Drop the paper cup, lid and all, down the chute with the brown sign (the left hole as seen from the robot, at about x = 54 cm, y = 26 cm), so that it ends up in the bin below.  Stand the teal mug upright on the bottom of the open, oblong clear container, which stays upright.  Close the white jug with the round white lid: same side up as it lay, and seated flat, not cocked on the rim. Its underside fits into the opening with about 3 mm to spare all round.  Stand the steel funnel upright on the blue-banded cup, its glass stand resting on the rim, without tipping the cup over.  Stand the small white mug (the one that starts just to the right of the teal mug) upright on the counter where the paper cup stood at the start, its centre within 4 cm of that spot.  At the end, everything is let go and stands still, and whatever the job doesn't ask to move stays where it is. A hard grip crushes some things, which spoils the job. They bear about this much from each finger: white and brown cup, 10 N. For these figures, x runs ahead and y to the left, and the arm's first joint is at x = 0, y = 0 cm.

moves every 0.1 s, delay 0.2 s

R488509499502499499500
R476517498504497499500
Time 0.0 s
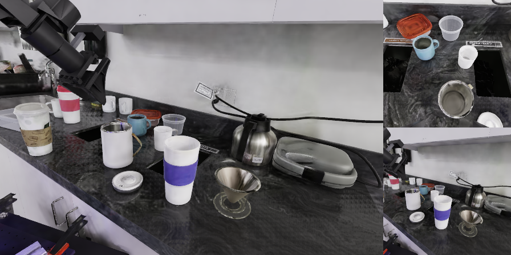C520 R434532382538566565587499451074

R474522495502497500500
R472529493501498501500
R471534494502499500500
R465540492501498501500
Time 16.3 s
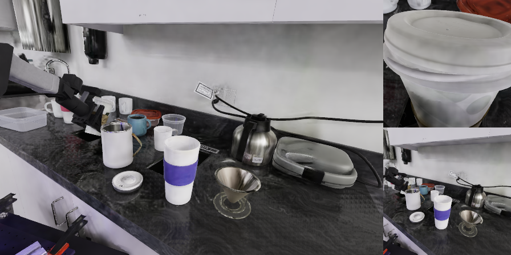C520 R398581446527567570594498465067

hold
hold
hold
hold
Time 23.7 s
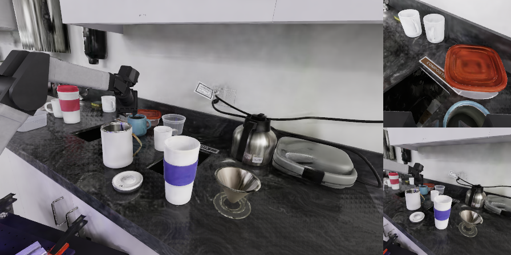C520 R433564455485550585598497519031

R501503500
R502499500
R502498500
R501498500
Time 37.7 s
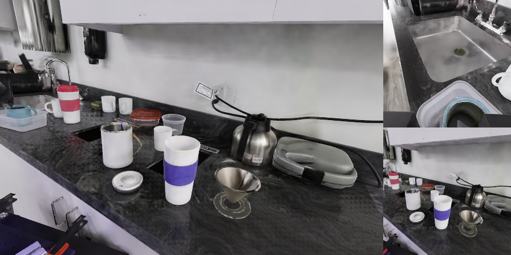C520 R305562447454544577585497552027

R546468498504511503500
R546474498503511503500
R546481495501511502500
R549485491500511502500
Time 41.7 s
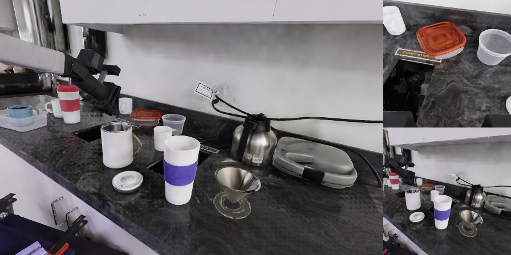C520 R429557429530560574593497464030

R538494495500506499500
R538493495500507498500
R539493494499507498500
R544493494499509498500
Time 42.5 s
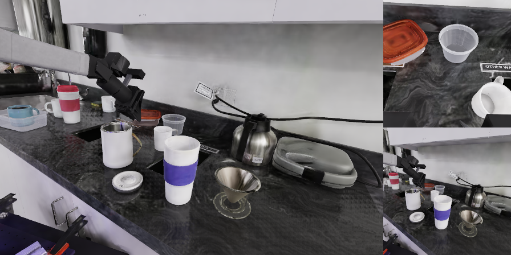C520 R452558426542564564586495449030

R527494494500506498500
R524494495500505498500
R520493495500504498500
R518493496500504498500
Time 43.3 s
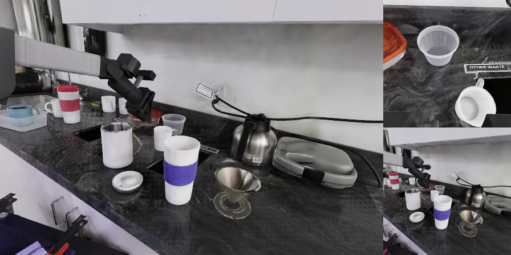C520 R462559424548565559581493442030

R513493497
R510493497
R508493498
R508493498
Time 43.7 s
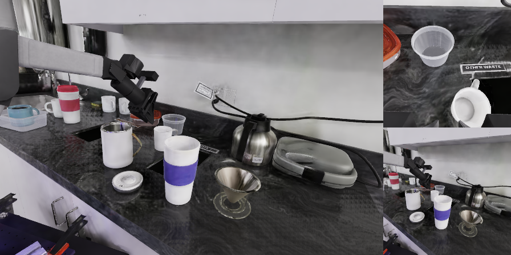C520 R464559424549565558580492441030

R508493498
R507494498
R504497498
hold
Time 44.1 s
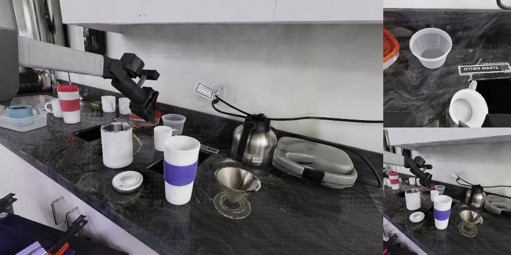C520 R466557423550564558579492439030

hold
hold
R505503507
R510506513
R512512515
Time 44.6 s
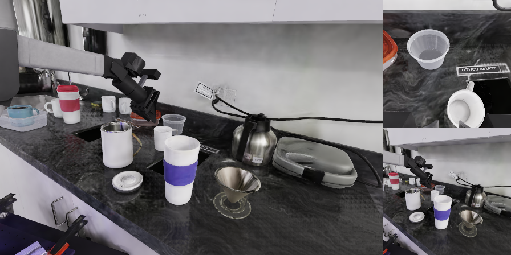C520 R466557423551564558579492439030

R510517511
R507515508
R506510507
R505506506
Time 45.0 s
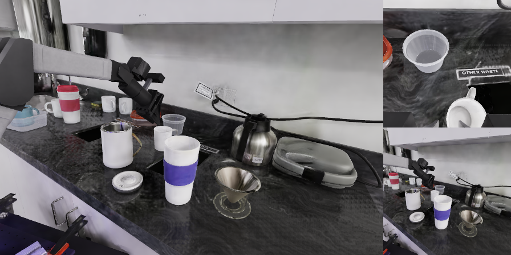C520 R470562427551565557579492439030

R504505505
R502509503
R501514502
R501519501
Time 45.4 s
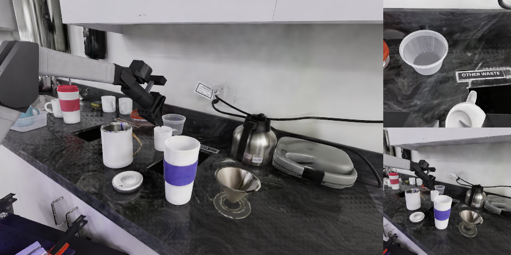C520 R471562428552563558579492439030

R500522500497499501500
R499522498497499502500
R498520497497500502500
R498517497497500502500
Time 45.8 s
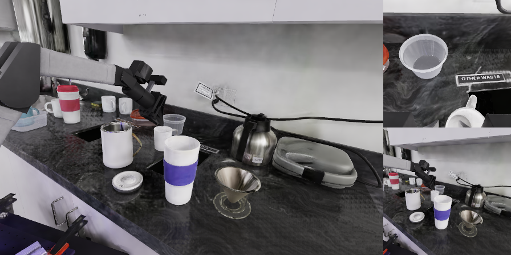C520 R472563430552562559579492439030

R498516497
R497515498
R498514498
R498509499
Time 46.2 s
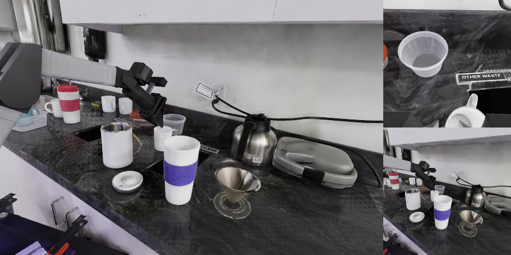C520 R472565429552563558579491439030

R499503500
hold
hold
hold
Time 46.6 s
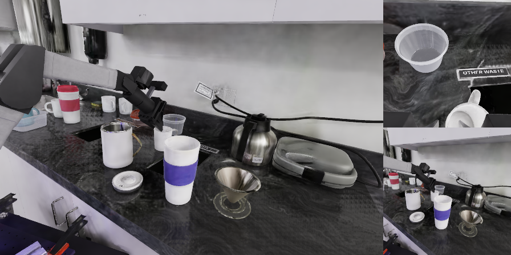C520 R472568429551564557579491439030

R500499500501500500470
R500499501501500500470
R499499500500500500484
R499499499500500500494
R499499499500500500494
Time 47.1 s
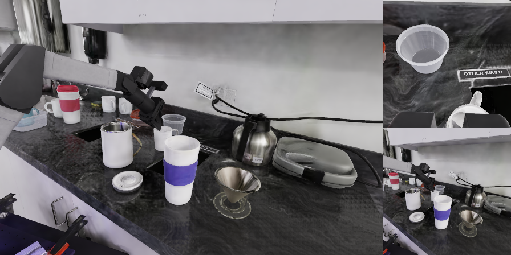C520 R472568429551564558579492439006

R499499499500500500494
R500495500
R501491501
R496477502
R491463504
R483445507503495498494
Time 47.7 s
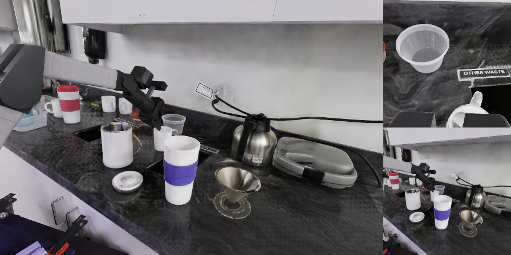C520 R471568428550565557579491439006

R476428510507491496494
R465430511509486495494
R458437508509483495494
R454440502509482495494
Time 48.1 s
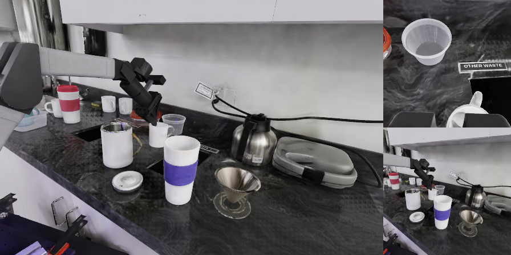C520 R467562426546571554581491442006

R451447495508483495494
R450456492507485495494
R450463492506485496494
R465468497506489496494
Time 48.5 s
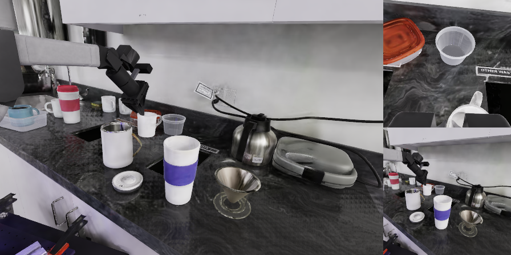C520 R452552425536569562590492456006

R466469496507490496494
R464470494507490496494
R455470491507488496494
R466467496508490495494
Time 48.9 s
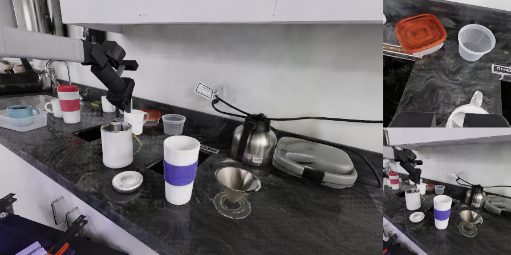C520 R440552423529570565594493466006

R466467495508490496494
R464470493508490496494
R457473490507489496494
R466472494507491496494
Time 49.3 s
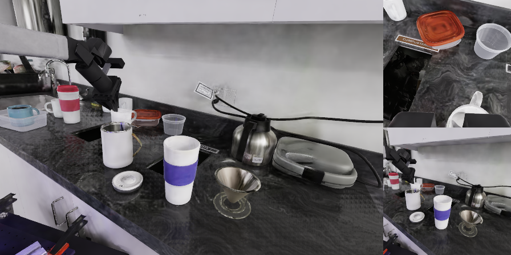C520 R429551421523570568596493475006

R467472494508492497494
R466474492508492497494
R457477489507490497494
R468476493507492497494
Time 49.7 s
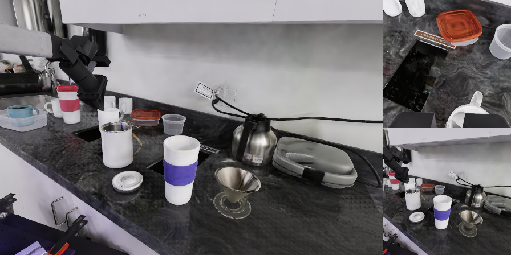C520 R419551419517569570598494483006

R469476493508493497494
R468478491508494498494
R459480487507492498494
R470479492507495498494
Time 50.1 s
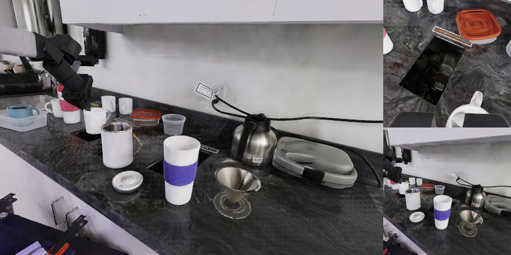C520 R407551416510569572599493492006

R472479492508496498494
R471482490508497498494
R463485486507495499494
R473482490507497500494
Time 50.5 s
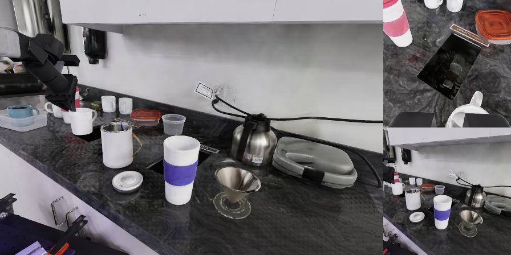C520 R396552412504569572600493501006

R474482491508498500494
R472485489508498499494
R463488486507496499494
R474485490507498500494
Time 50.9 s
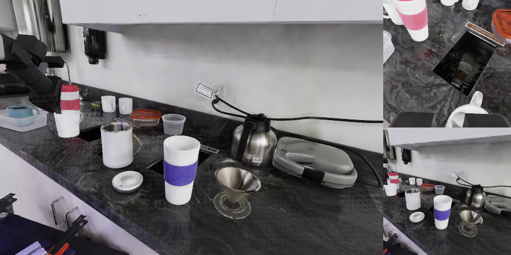C520 R384554407499569573599492509006

R476486491507499501494
R474488490508500500494
R475488490507499500494
R479496493507499501494
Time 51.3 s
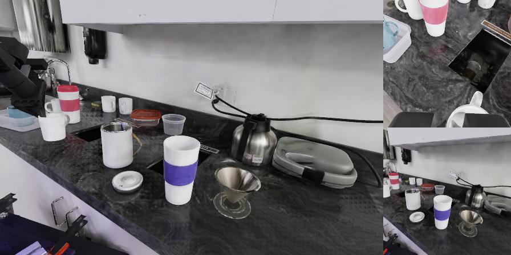C520 R375557404495569572599492514006

R488501496507501501494
R491502496506502500494
R494501497506502500494
R497497501507502501494
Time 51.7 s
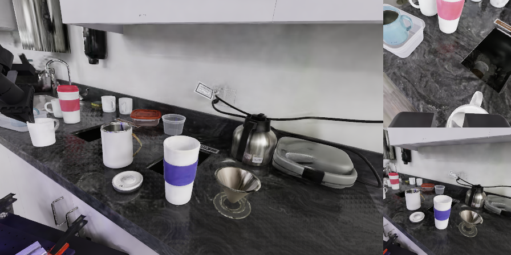C520 R367562401492568572598492518006

R500496502507502501494
R500493502506502501494
R500490503507502501494
R500493502506502501494
